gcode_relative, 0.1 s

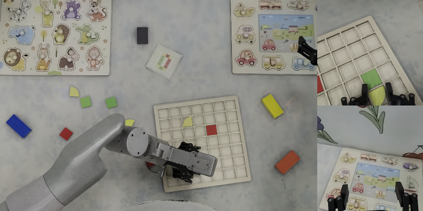R 463 -322 202, 80 23 -55, 27 -96 -1, 71. L 187 -74 23, -15 -65 -74, -97 23 0, 27. Camera 146 19 1019, 19 1 -98, 4 -100 0

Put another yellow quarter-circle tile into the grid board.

T2 G91 G1 X0.4 Y0.1 Z0.2 A0.0 B0.0 C0.0 S38.2
